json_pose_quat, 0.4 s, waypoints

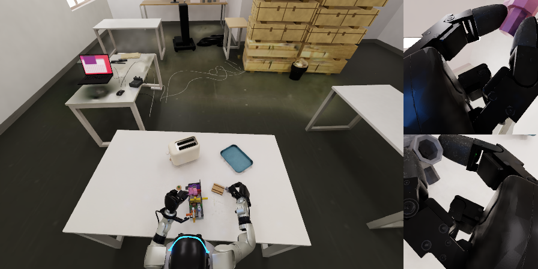R 383 -230 65, 37 63 -69, 87 -50 1, 23, tips 5 70 130, 3 101 126, -40 44 61. L 290 46 201, 72 -65 -25, -24 11 -97, 15, tips -2 -76 129, -1 -95 131, -41 -42 56. Camera -64 -54 1088, 67 3 -74, 4 -100 0
{"right": {"position": [0.383, -0.230, 0.065], "rotation": [0.194, -0.794, -0.460, -0.346], "gripper": 0.023, "thumb": [0.005, 0.070, 0.130], "index": [0.003, 0.101, 0.126], "middle": [-0.040, 0.044, 0.061]}, "left": {"position": [0.290, 0.046, 0.201], "rotation": [0.229, -0.349, 0.710, -0.568], "gripper": 0.015, "thumb": [-0.002, -0.076, 0.129], "index": [-0.001, -0.095, 0.131], "middle": [-0.041, -0.042, 0.056]}}

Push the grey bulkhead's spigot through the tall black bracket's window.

{"right": {"position": [0.393, -0.124, 0.166], "rotation": [0.232, -0.704, -0.598, -0.306], "gripper": 0.000}, "left": {"position": [0.345, 0.053, 0.144], "rotation": [0.044, -0.434, 0.697, -0.569], "gripper": 0.000}}
